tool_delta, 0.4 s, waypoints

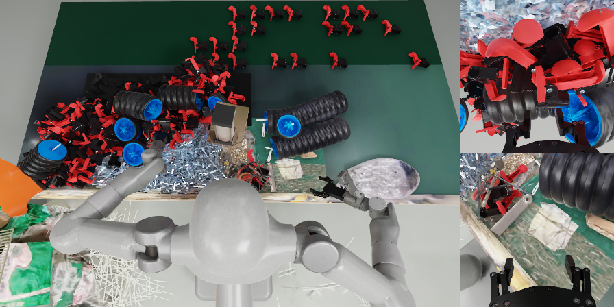R 387 1150 210, -68 56 48, 65 15 74, 71. L -321 1094 457, 0 64 77, -100 0 1, 34. Camera 1281, -1 95 30, 100 1 0

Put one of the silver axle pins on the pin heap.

R500500500500500500500 L482501474500500500502
